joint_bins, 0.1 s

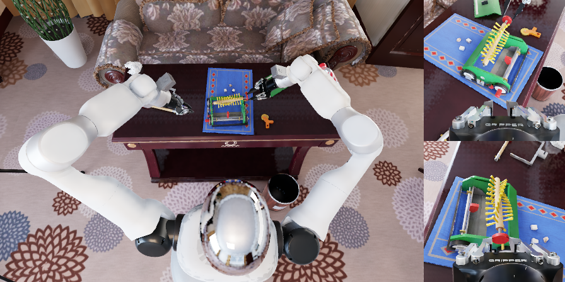R joints -127 -58 80 61 66 6 -64, 641 -94 124, 11 60 -80, 95 16 25, 29. L joints 88 56 -44 -101 -105 19 37, 517 164 171, 31 -49 -82, -85 -53 0, 23. Camera -84 43 1054, 46 2 -89, 6 -100 1

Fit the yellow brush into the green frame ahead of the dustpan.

127 128 128 128 128 128 129 0 128 128 128 128 128 128 128 59
